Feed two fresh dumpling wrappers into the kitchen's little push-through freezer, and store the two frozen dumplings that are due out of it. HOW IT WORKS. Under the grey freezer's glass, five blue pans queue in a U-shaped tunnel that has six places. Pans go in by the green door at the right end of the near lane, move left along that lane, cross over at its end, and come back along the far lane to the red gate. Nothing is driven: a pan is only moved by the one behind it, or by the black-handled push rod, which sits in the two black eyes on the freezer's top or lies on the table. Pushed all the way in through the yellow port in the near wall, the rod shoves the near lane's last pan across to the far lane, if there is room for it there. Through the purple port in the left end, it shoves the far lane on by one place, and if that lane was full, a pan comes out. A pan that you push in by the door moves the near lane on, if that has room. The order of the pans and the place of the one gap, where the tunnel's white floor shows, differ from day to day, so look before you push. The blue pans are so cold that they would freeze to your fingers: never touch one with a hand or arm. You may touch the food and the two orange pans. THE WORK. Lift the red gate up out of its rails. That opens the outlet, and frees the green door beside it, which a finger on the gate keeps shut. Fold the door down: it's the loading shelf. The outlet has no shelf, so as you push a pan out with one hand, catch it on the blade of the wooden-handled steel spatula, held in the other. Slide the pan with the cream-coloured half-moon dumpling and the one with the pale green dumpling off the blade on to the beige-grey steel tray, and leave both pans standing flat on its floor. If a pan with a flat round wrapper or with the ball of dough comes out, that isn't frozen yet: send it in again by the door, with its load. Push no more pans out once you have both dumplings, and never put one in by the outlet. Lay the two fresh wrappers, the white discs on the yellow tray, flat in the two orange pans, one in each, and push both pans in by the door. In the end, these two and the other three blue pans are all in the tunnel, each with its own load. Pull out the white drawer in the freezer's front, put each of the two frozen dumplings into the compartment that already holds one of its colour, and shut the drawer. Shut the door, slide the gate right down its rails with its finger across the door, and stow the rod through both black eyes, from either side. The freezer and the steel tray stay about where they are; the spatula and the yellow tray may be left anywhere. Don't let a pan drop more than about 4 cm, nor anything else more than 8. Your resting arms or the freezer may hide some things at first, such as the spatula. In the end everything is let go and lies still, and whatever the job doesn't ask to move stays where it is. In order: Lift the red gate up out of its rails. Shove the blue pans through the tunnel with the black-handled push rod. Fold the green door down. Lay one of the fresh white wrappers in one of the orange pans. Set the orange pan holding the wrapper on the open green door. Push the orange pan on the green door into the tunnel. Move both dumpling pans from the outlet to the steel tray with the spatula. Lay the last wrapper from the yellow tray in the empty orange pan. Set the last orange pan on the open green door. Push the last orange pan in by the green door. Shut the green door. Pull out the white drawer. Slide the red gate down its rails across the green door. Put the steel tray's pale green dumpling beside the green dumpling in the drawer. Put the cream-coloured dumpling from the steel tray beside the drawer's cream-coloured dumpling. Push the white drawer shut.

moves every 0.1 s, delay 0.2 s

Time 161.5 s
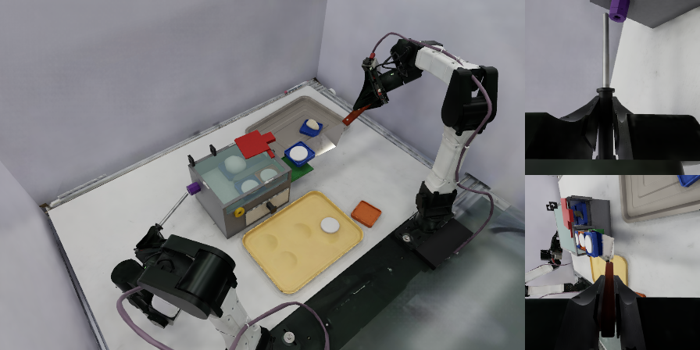C550 R573672464417555501553579532012 L436696369509508599538592489018

R499497496499502499490 L509508471489481469490
R502497497 L510508471489482469490
R502497497 L512508471489482469490
R502497497 L512506472490482470490
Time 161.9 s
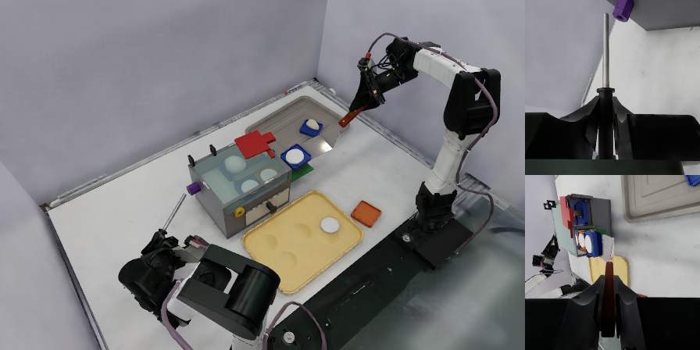C550 R570671462418557502554577534012 L440694364498516599559580489018

R502497497 L511503472490482471490
R502497497 L513504472490483471490
R502497497 L515505473490483470490
R502497497 L516503473490483471490
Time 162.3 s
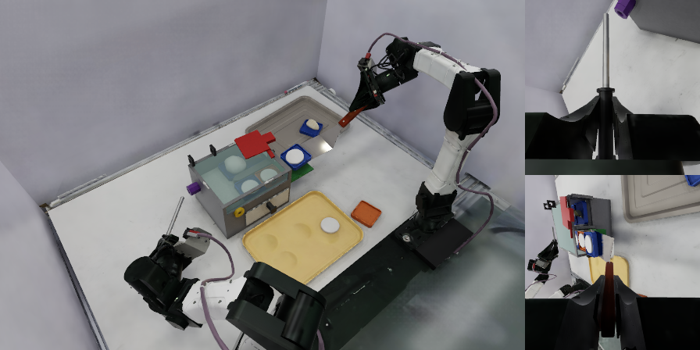C550 R570671462418557502554577534012 L444692358489525596577564493018

R501497497 L515498474491483472490
R501497497 L517495476491484473490
R501497497 L520495477492484473490
R501497498 L524496478492483474490
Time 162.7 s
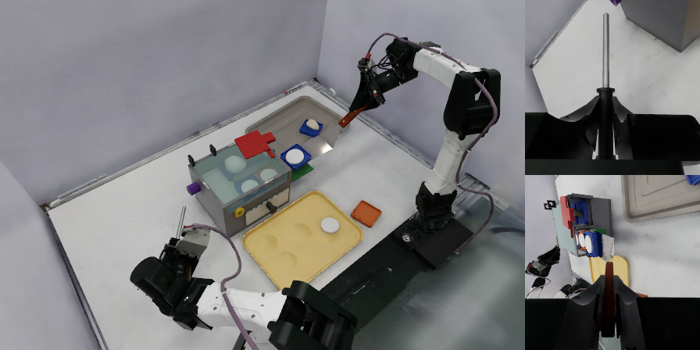C550 R570671462418557502554577533012 L451693352484537592591542499018

R501497498 L527496478493482474490
R501497498 L533499480493480475490
R501497498 L537501481494479476490
R501497498 L527501485495482482490
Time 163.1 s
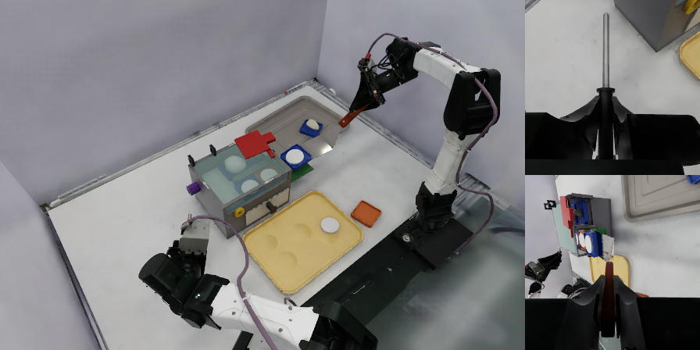C550 R570671462418557502554578532012 L459693347482547586597521509018

R501497498 L527505486497480485490
R500497498 L529510488497478486490
R500498499 L532513490497478487490
L533511493499476492490
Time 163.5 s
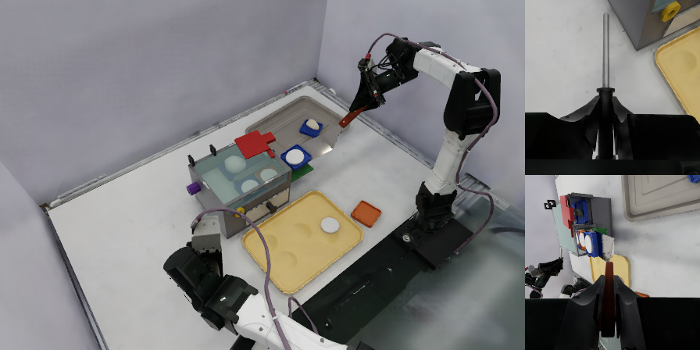C550 R570671461418557501554578532012 L471692345479553582598508520018

L527509495501471496490
L520512496501470498490
L512507497504466500490
L503499501507462502490
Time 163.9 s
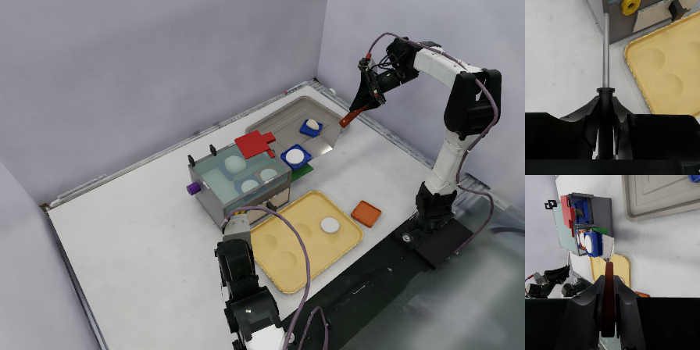C550 R570671461418557501554578532012 L490695347482555581598502521018

L504495506509462503490
L496491506509468503490
L498483510514469502490
L505478514518471500490
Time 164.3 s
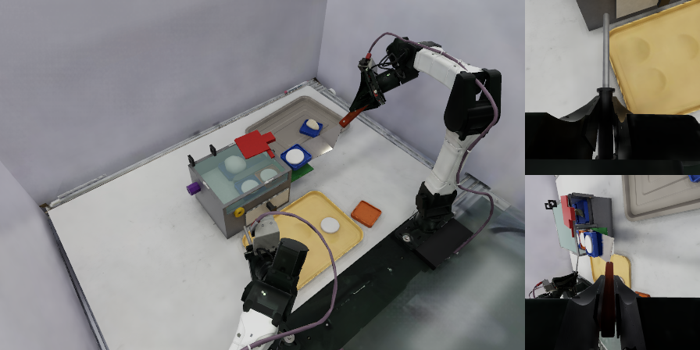C550 R570671461418557501554578532012 L502701347470558576594505533018

L511478514517478500490
L510484513513481501490
L502486511512481501490
L498481514513484500490
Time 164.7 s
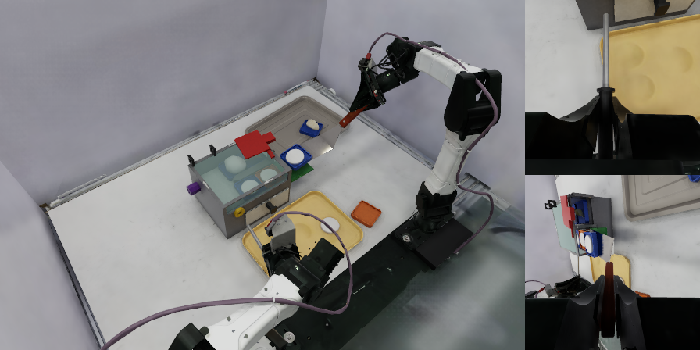C550 R570671461418557502554578532012 L509701350458554573588505548018

L497481518512488501490
L488484514510491502490
L484485513508492503490
L483485512507493503490
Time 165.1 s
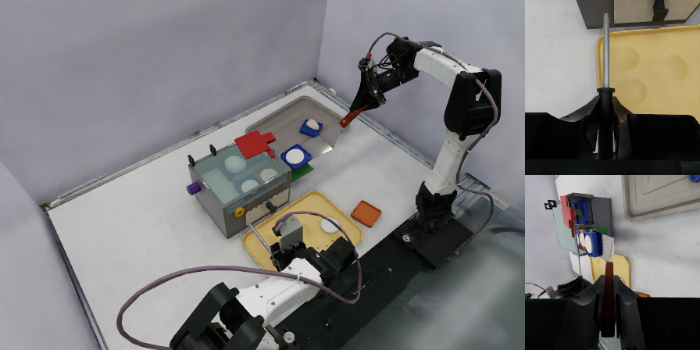C550 R570671461418557502554578532012 L513701352452551571583502556018

L480486510506493504490
L480486509505494505490
L480488508504495505490
L479490507503495506490
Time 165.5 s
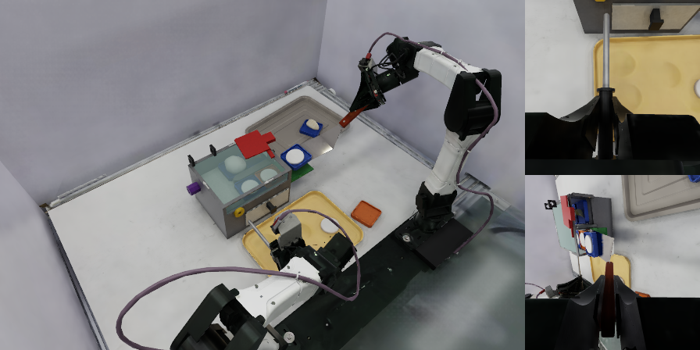C550 R570671461418557502554578532012 L513700354451550572582498557018

L479492507502495506490
L479493506502495506490
L480494505501495506490
L482494504501495505490
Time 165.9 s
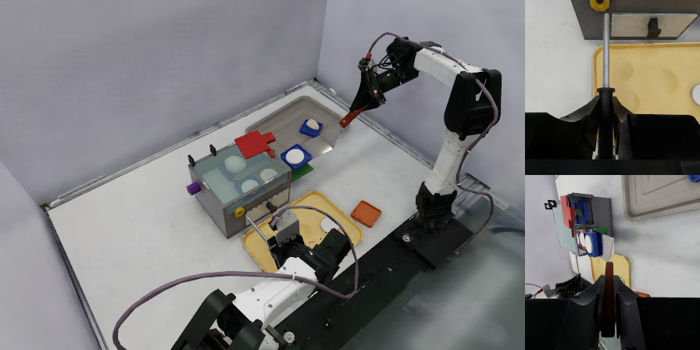C550 R570671461418557502554578532012 L511698357451548572581497558018

L483494504501495505490
L485497502500496503490
L488500500498497502490
L491502498497498500490
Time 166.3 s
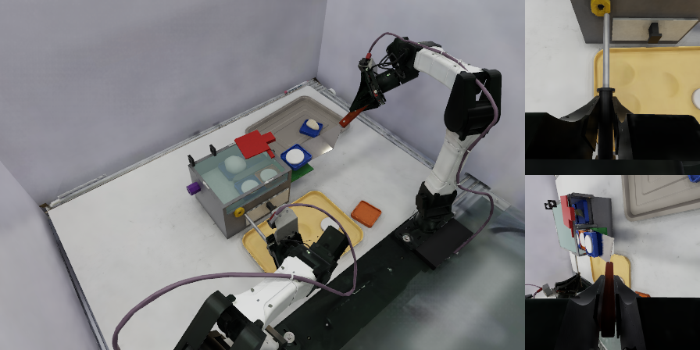C550 R570671461418557502554578532012 L510698358450547572581497558018

L491503497497498500490
L490501498497497501490
L488500498498496502490
L487499498499496503490
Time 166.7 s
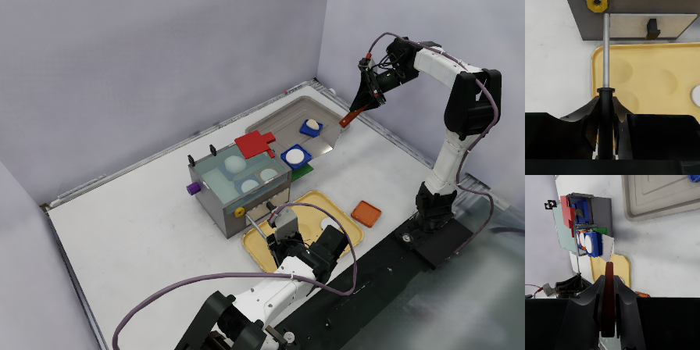C550 R570671461418557502554578532012 L511699358452550572582497557018

L486498499499496503490
L486498499499496503490
L485498499499495503490
L485498499499496503490
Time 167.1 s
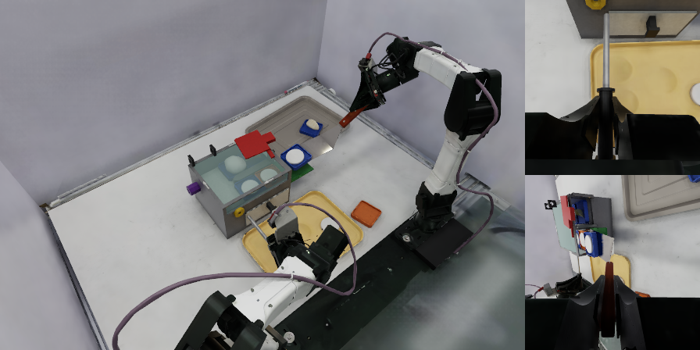C550 R570671461418557502554578532012 L512699358453551572582496557018

L485497499500495503490
L485497499500495503490
L485497499500495504490
L485497499500495504490
L485497499500496504490
L485497499500495504490
R498500498502501498490 L485497500501495504490
R496500497503502497490 L485497500502496505490
R495500496504503496490 L484496501502496505490
R493500494504502496490 L484496501503495506490
R492501495503502496490 L484494502503495506490
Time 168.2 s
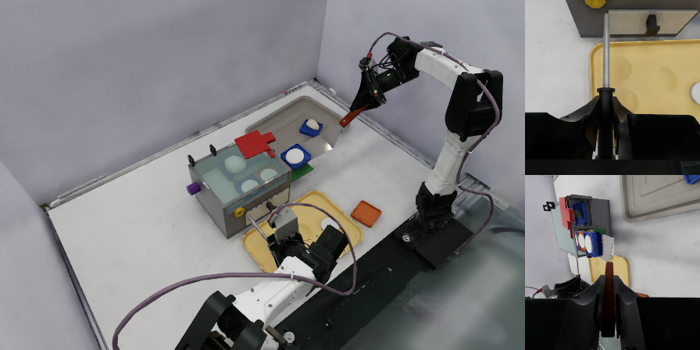C550 R570670461419558504556576533012 L512700358453551572583496556018

R493503496502502497490 L484493502503495505490
R494504498502502497490 L484494501503495506490
R497504499501501498490 L484494501503495506490
R498502500500499499490 L483494500502495506490
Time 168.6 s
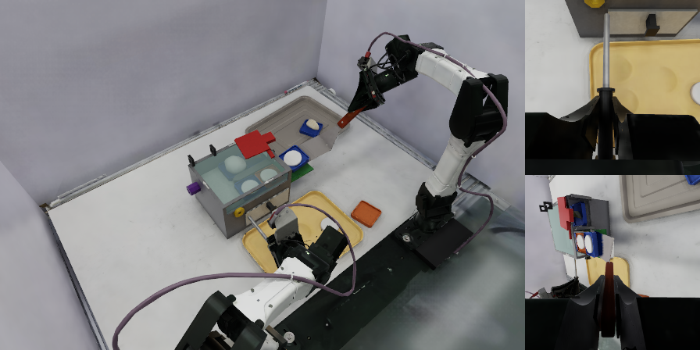C550 R568669459420560507558573535012 L512700358453551572583496556018

R499502500 L484494501502495506490
R499502500 L484494501502495506490
R499502501 L484494501502495506490
R499502501 L484494501502495506490
R499502501 L484494500502495506490
R499502501 L485494500502496505490
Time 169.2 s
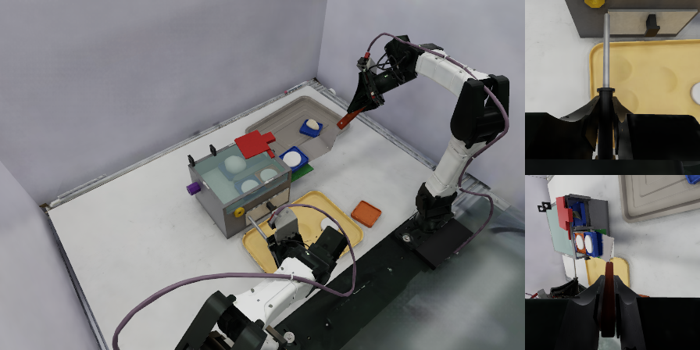C550 R568670458421561508559573535012 L512700358453550573583496556018

R499502501 L488496500502497504490
R499502501 L490497500501497503490
R499502501 L492497500501497502490
R499502501 L492497500501497501490
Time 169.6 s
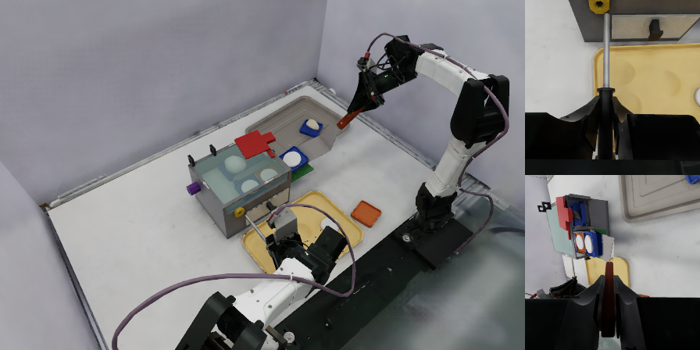C550 R568670458421561508559573535012 L510699358451548572582498557018

R499501501 L493497500501497501490
L493497500501497501490
R499498501 L493497500501497501490
R499499501 L493497500501497501490
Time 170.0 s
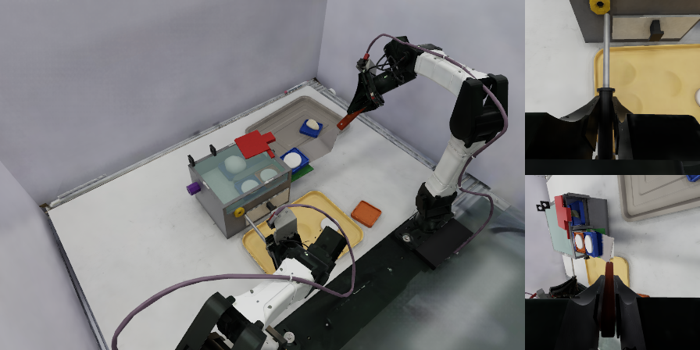C550 R568670458421561507559573534012 L510699358451548572582498557018

R499498501 L493497500501497501490
R499498501 L494497500
R499498501 L495497500
R499499501 L497498500
R499498501 L498498500
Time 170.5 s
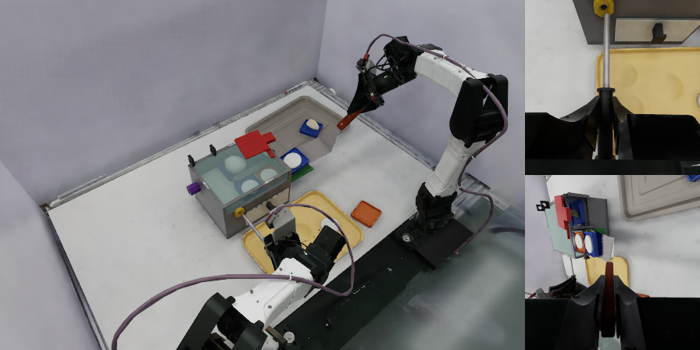C550 R568671458421561507559573534012 L509699358449547572581499559018

hold
R496495499502501499490 L498500503
R494491498503502497490 L496500506500501500490
R492489494504502495490 L495501508
R492486493504503494490 L495501510
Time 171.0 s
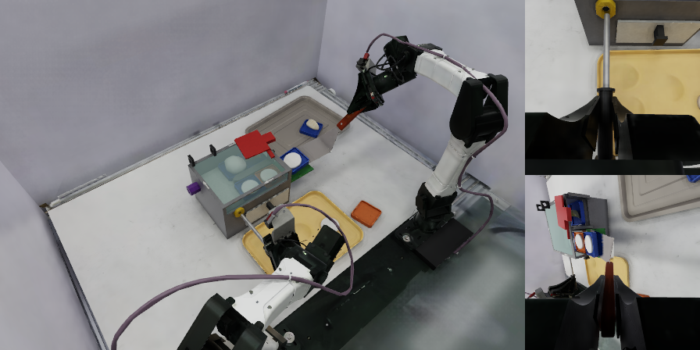C550 R568670458421561506559572535012 L508699358448547571580499560018

R494483492505503493490 L499501507
R495481493505504493490 L499500504499501500490
R497481494505504493490
R497482495505505493490
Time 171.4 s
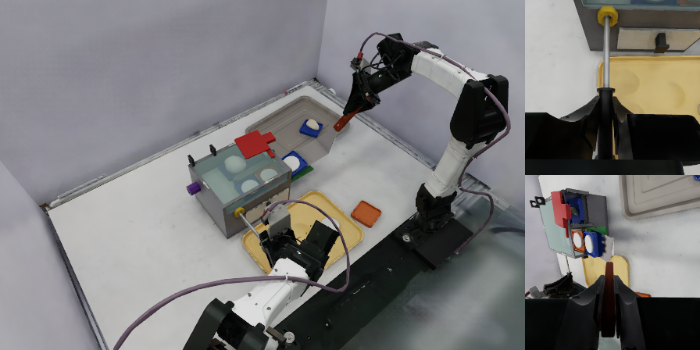C550 R564669455425565507563568538012 L506698360448546572580498560018

R501486498506503493490
R504490502507501493490
R512492508505501496490
R517493512503501499490
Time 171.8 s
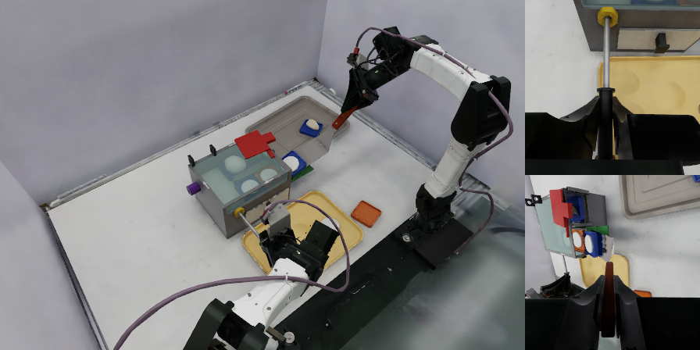C550 R562665454429569509566563540012 L506698360448546572580499560018

R522497515
R524501518
R522502517501499501490
R519501514501497503490
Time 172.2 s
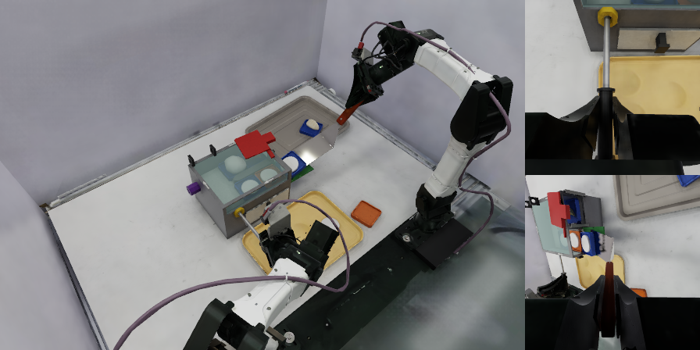C550 R566663457430571512568560541012 L506698360447546571580499560018

R512499508501497503490
R510499508502494505490
R507500508503492507490
R505500508503492507490
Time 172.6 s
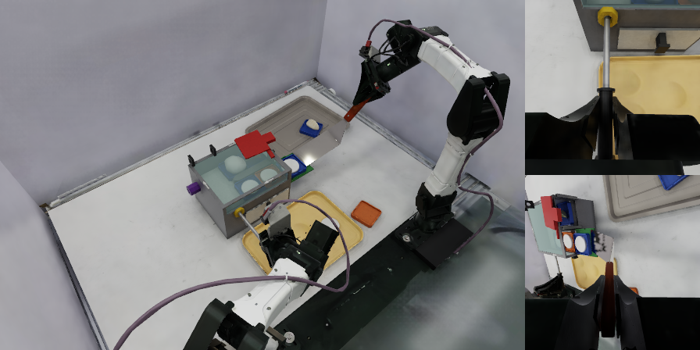C550 R572664461430570512568561541012 L506699360448546571580499560018

R506501508502492507490
R504500506502492507490
R504499506502491508490
R504499504502493507490
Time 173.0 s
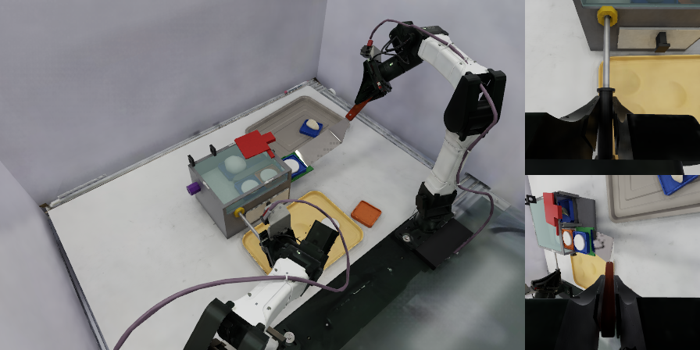C550 R574665464426567508562563546012 L506699360448547571580499559018

R504499503502493506490
R503499502502494506490
R502498502502496505490
R501499501501499503490
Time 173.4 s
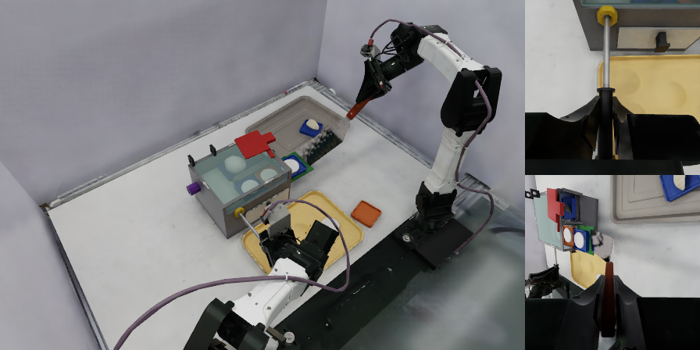C550 R575666466423564505557565551012 L506699360448547571580499559018

hold
hold
hold
hold
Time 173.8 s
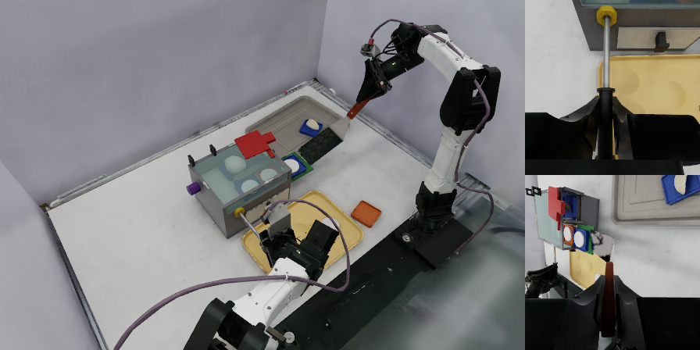C550 R575666466422562504555565553012 L506699361448547571581499559018

R501498499
R501498499500500503490
R502498499
R501499499
hold
R500501499500499499490
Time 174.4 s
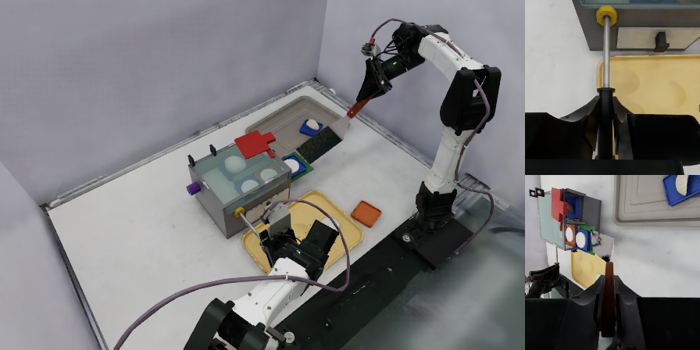C550 R575665467421561504554566553012 L506699361448547571581499559018

hold
hold
hold
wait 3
R496502498500501499490
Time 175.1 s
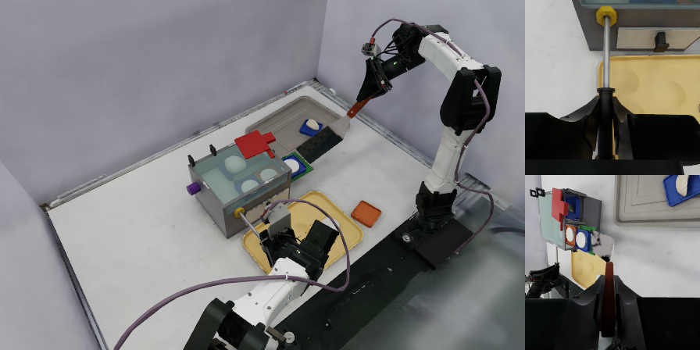C550 R575665466421561504553566553012 L506699361448547571581499559018

R492502496501502498490
R486502492
R481503487501502498490
R479501484501503498490
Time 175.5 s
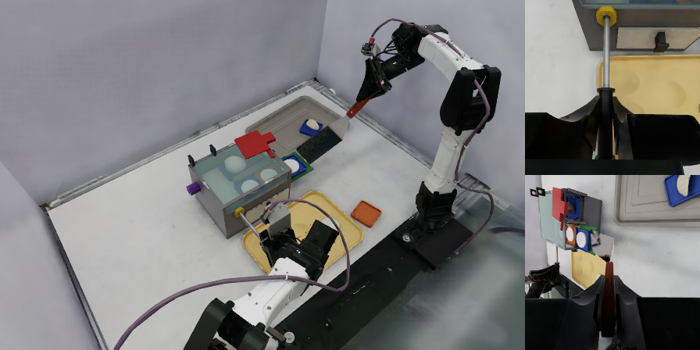C550 R574665466421561504553566553012 L506699361448547571581499559018

R480499485502504499490
R480499486502504499490
R479499486501504500490
R478500486500504500490
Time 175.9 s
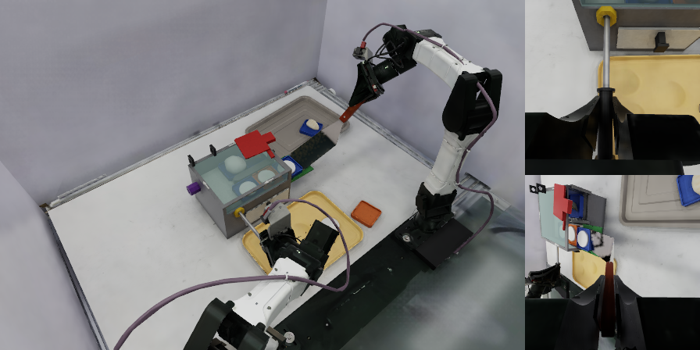C550 R568666461421562503553565555012 L506699361448547571581499559018

R479501487500504500490
R485500492500504500490
R487500494501504500490
R489500496501505500490
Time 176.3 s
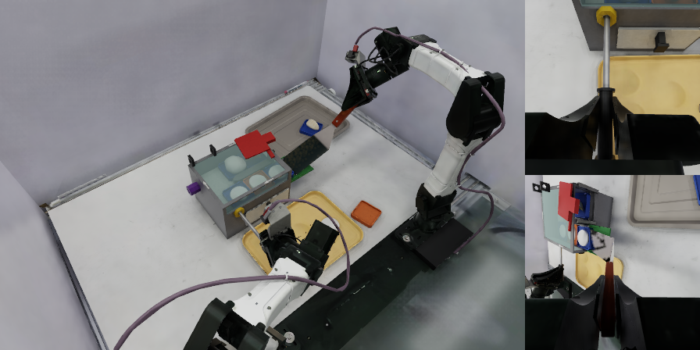C550 R562666456421562502553565554012 L506699361448547571581499559018

R489500495502504500490
R489499494502504500490
R492499497502504501490
R493499497502504501490
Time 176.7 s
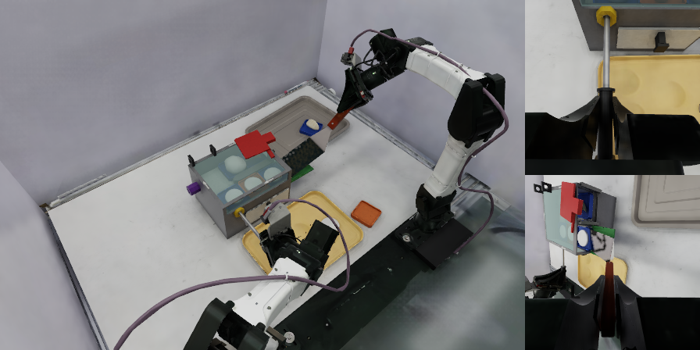C550 R558666454422562502553565553012 L506699361448547571581499559018

R493500498502504500490
R493499498502503500490
R494499498
R497499498501501501490
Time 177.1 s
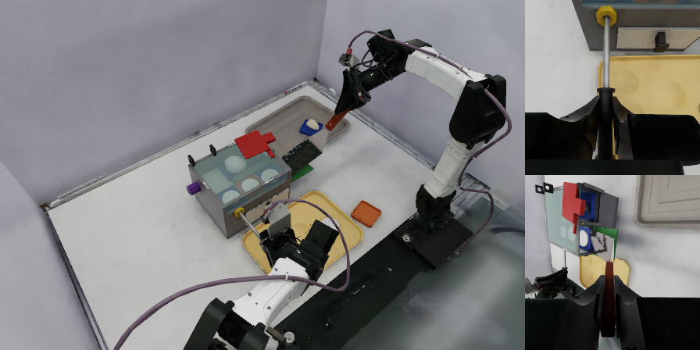C550 R557666453422562503554566553012 L506699361448547571581499559018

hold
hold
hold
hold
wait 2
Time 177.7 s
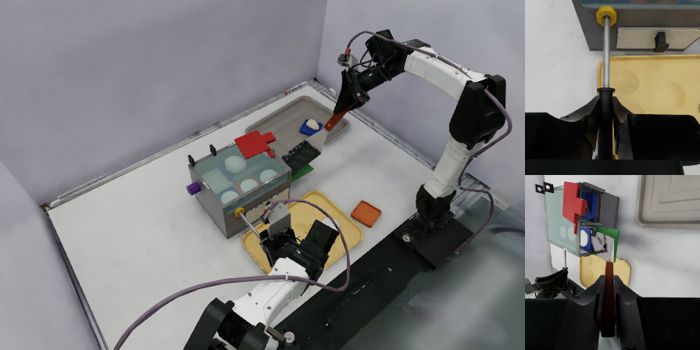C550 R556666452422562503554566553012 L506699361448547571581499559018

hold
hold
hold
hold
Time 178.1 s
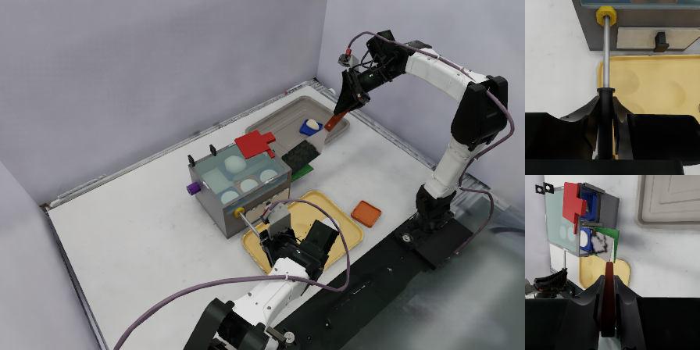C550 R556666452422562504554565553012 L506699361448547571581499559018

hold
hold
hold
R505499502499499501490 L497502505500501500490
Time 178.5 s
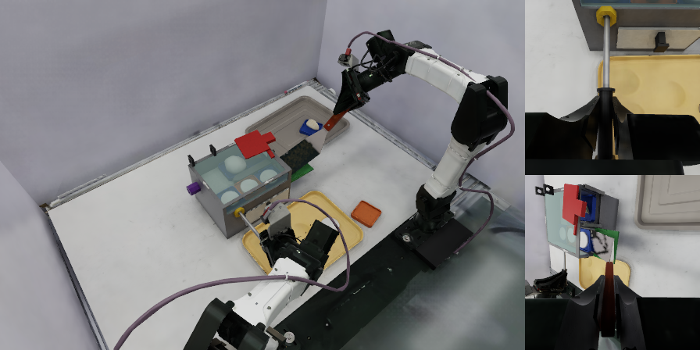C550 R556666452422562504554565553012 L506699361448547571581499559018

R511498505498498501490 L495504509499502500490
R520496511 L490504517
R528494517499498501490 L486505521
R533489523 L484503526500503502490
R534486523501497500490 L485501529501503502490
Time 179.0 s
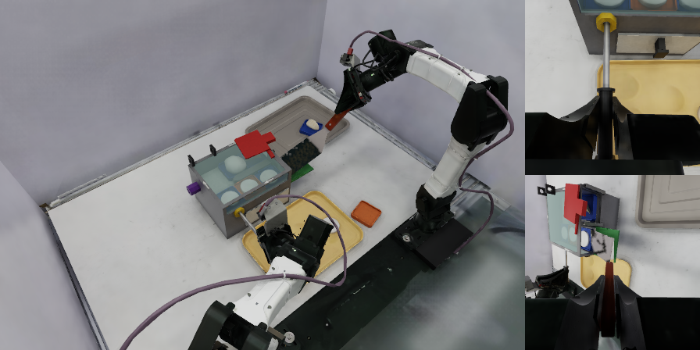C550 R558665453421561504554567552012 L504698364448548571580497560018

R528489526498497502490 L485500530501504502490
R522494529494499503490 L485499530502504502490
R512507533490501505490 L487497527502504502490
R504517535488503506490 L490497524502504502490
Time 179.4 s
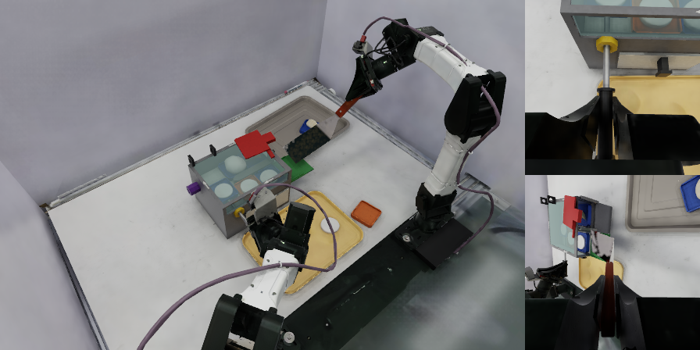C550 R566660463420560507554567551012 L498699371448548571580498560018

R499521536487505507490 L491496522502503501490
R498514530490505507490 L494496518502503501490
R497516532492506508490 L494496518502502500490
R497519532492506509490 L493496519502502501490
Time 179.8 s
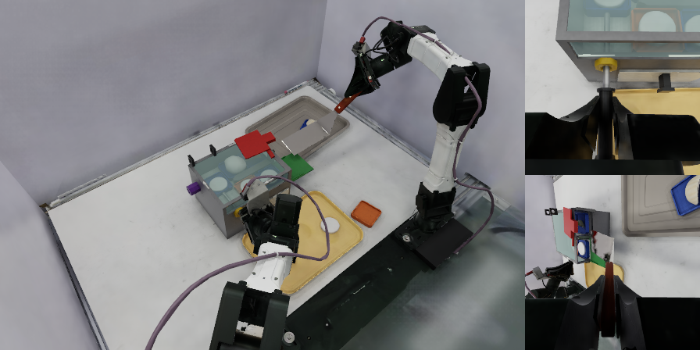C550 R566666473418557503553574540012 L494699377448547571581499559018

R496526534490507510490 L491496522502502500490
R499524526491505507490 L494496518503502500490
R497530513493502506490 L495496516503503500490
R495530501495500506490 L496496514503503500490
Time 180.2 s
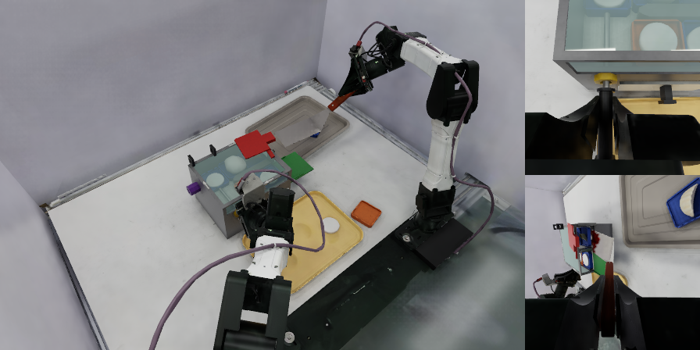C550 R564672481415552504551580531012 L491699381448548571580499559018

R495525496496499506490 L497496513503502500490
R492519497498499504490 L497497508502500500490
R488511498501498503490 L496499505
R489507498502498503490 L496499505
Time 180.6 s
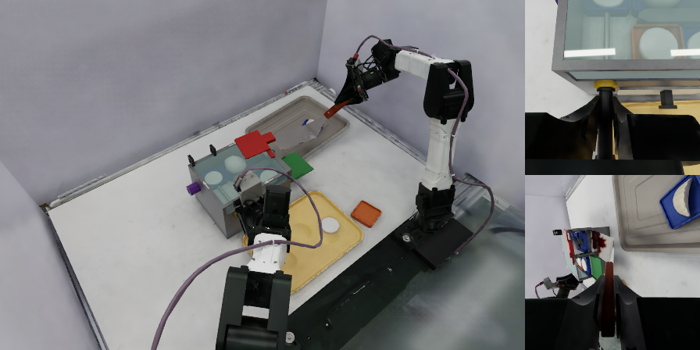C550 R563681482413550503549584524012 L490699383449548571581500559018

R490506496501498501490 L497499505
R492504497 L497499505
R493502497 L497499505
R495502497501499499490 L497499505
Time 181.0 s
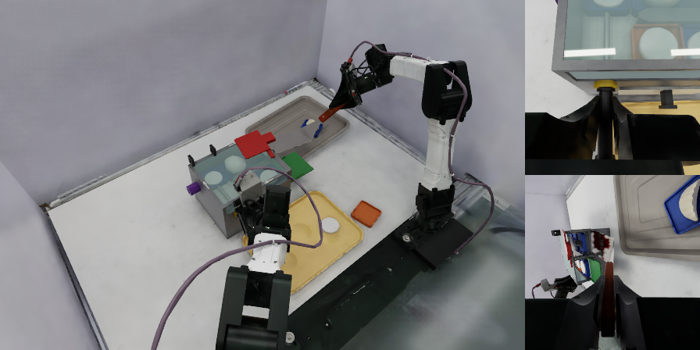C550 R558684481413549502548584525012 L490699383449548571581500559018

R496502497 L497499506
R497500498 L497499505
R497501499502499499490 L497499505
R500500499 L497499505
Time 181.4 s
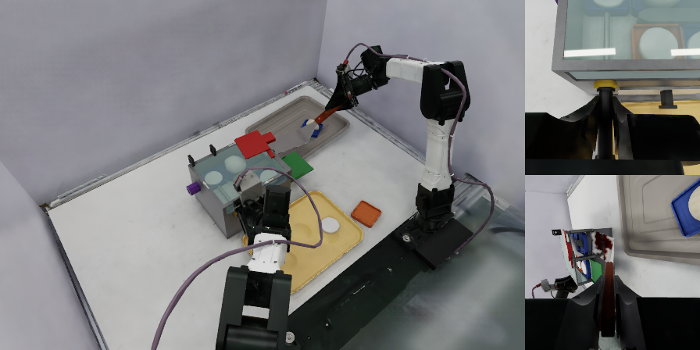C550 R555685480412548500547585525012 L490699383449548571581500559018

R504499499501499499490 L497499505
R506499500 L497499505
R506499500 L497499505
R506499501 L497499506
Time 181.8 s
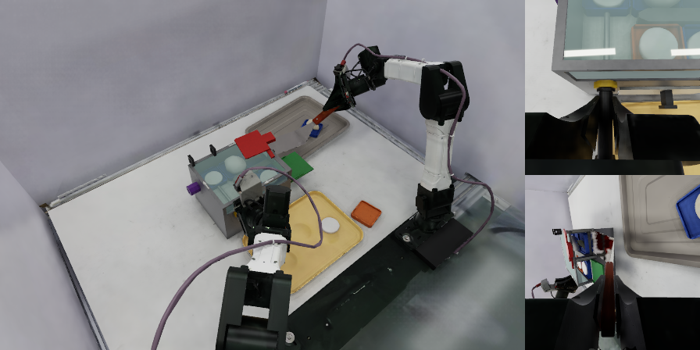C550 R553685479412548499546585526012 L490699383449548571581500559018

R506499501 L497499505
R506499501 L497499505
R506499500 L497499506
R506499501 L497499505
R506499500 L497499505
R506499500 L497499505
R505499501 L497499505
R505499501 L497499505
R505499500 L497499505
R506499501 L497499505
R503500499 L500501497502498500490
R501501497501501499490 L503502488501497500490
R499501495 L511503476
R498501494 L518503464501497501490
R499499497 L515504467
R501497500503501499490 L516504465501497501490
R503497501503501499490 L517504465501497500490
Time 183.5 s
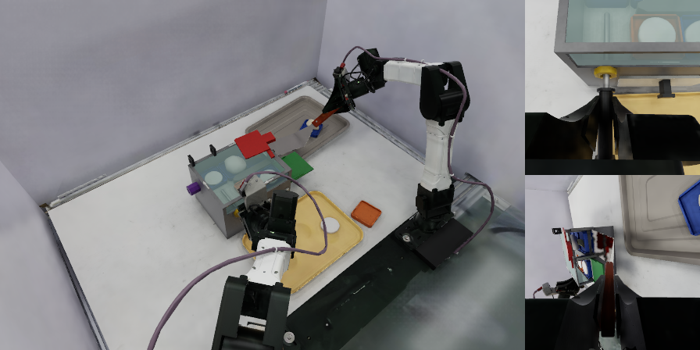C550 R553686477412548499546585524012 L494698377448548571581500559018

R504498501 L513505470501497500490
R504499501 L516501469503497499490
R504499501 L519498469504496498490
R504499501 L516498474503497500490
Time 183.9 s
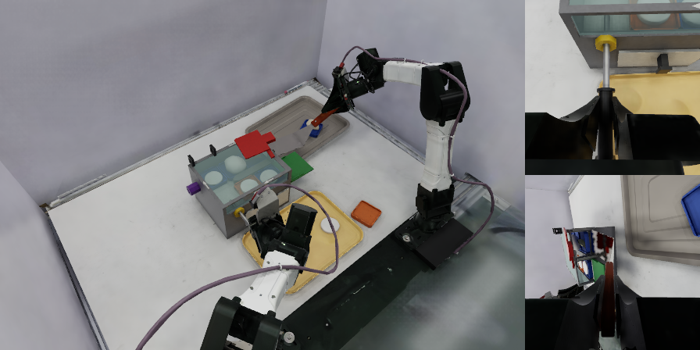C550 R552685477412547499546586525012 L500698369448547571581501558018

R504499501 L517500471502497500490
R504499501 L519501470502497500490
R504499501 L515501474501497500490
R504499501 L500503471498502500490
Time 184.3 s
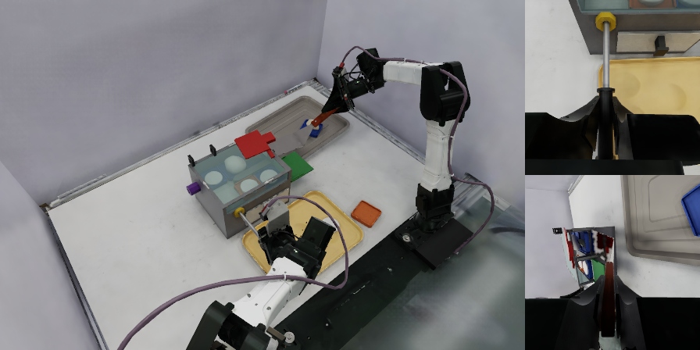C550 R552685477412547499546585525012 L506698361448546572581500558018

R503501501 L478504466495503501490
R502502501 L474503469495503503490
R502503501 L465504475495507504490
R502503501 L457505484494509506490
